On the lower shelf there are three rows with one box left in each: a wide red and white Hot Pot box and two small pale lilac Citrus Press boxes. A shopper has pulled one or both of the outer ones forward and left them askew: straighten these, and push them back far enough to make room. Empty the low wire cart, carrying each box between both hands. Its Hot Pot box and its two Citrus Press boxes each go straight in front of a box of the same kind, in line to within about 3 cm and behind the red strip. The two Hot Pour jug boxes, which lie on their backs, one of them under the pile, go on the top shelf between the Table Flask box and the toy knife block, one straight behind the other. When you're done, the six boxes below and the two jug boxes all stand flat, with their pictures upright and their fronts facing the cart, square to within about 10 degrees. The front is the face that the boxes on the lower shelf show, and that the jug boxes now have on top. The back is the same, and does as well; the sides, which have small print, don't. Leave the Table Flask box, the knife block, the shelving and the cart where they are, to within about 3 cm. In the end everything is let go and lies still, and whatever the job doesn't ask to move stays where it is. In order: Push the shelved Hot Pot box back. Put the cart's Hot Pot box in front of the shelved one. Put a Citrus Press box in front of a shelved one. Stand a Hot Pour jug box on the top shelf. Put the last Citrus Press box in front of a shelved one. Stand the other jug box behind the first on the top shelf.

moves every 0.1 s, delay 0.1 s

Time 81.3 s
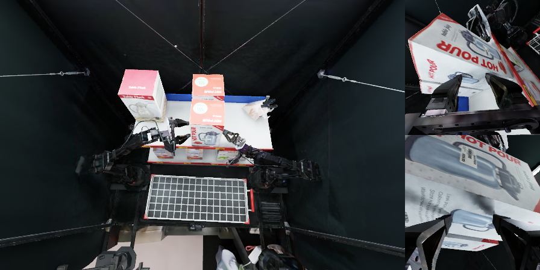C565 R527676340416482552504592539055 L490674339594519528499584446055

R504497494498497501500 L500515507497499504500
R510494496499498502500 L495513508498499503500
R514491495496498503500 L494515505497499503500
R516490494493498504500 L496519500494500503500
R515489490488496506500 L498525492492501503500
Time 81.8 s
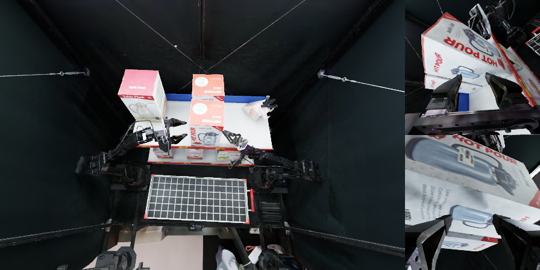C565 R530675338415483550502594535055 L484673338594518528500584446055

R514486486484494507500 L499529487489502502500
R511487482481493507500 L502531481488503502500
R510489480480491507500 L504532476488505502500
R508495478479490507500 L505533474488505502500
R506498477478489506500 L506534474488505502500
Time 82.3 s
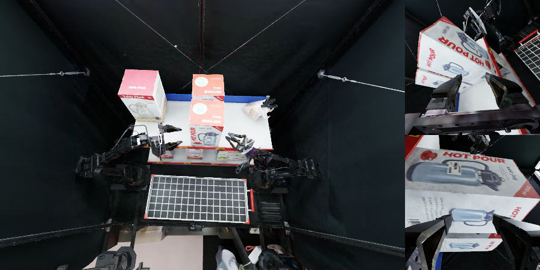C565 R534675330411491544493600506055 L478679328596518519500574433055

R504504476480489505500 L507534475488505502500
R503506478482490504500 L508533477490505502500
R503507483486492503500 L509531482492504503500
R500510486489493501500 L510529485493503504500
R500509489491494501500 L511528488494502504500
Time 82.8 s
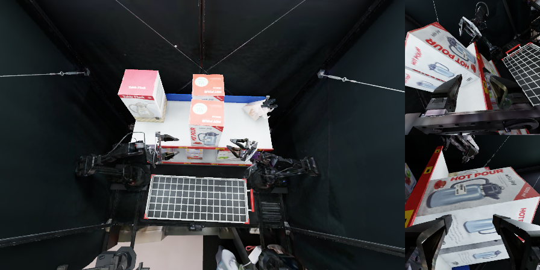C565 R535678322407496536490598485055 L475684320598517512497567426055

R500508490492495501500 L511526490496502504500
R500506491493496501500 L512524492496502504500
R499505491494496501500 L513524494496501505500
R500504493494496501500 L513524494496501505500
R500504493494496501500 L512524493497502504500
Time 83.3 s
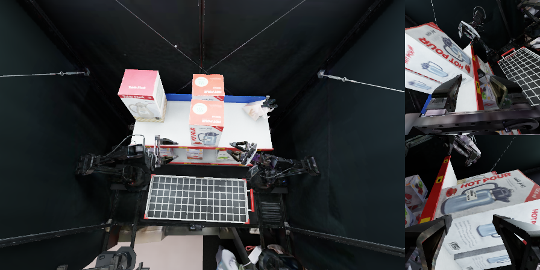C565 R534682319405500530491596475055 L474687316598516508496564423055

R500503494495497502500 L512524494497502504500
R499501495497498502500 L513522496497501505500
R500499497498498501500 L514520498498500505500
R500498498 L514519498498500505500
R500497499 L514520499499500506500
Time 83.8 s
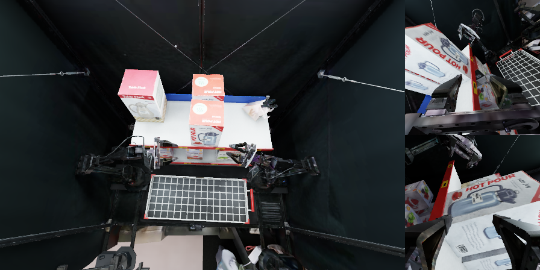C565 R534684317404500528492596472055 L474687315599515507496563422055

R500496500 L514520500499500506500
R500496500 L514520500499500505500
R500497501 L512516500499500504500
R500497501 L508510500
R501497501 L503504500
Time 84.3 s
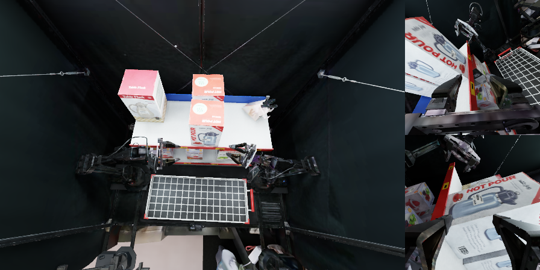C565 R534684317404500527492595471055 L477692315598519507493562422055

R500498500
R500498500
R500498500
hold
hold
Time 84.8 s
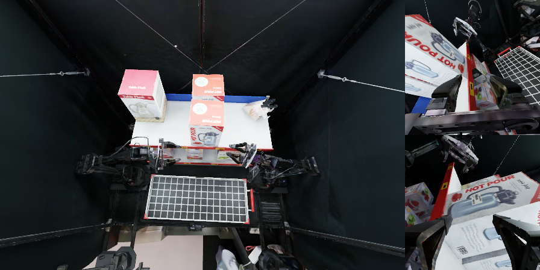C565 R534683317404500527491595471055 L477692315598520507493562422055

hold
hold
hold
hold
hold
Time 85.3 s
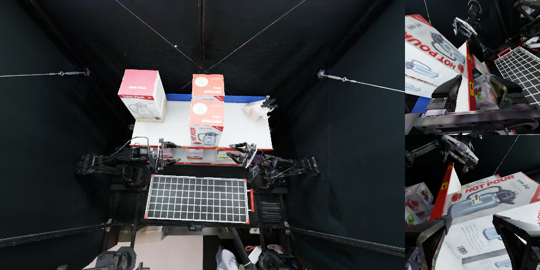C565 R534683317404500527491595471055 L477692315598520507493562422055

hold
hold
hold
hold
hold
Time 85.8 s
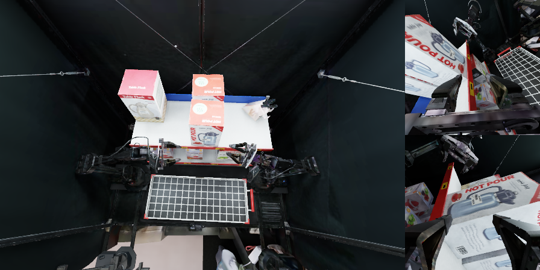C565 R534683317404500527491595471055 L477692315598520507493562422055

hold
hold
hold
hold
hold
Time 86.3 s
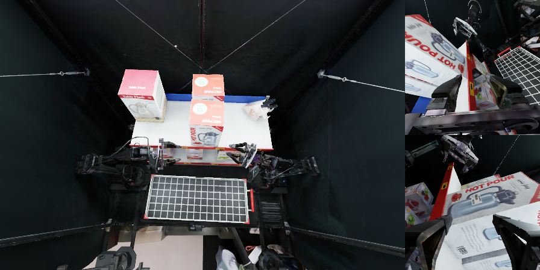C565 R534683317404500527491595471055 L477692315598520507493562422055

done
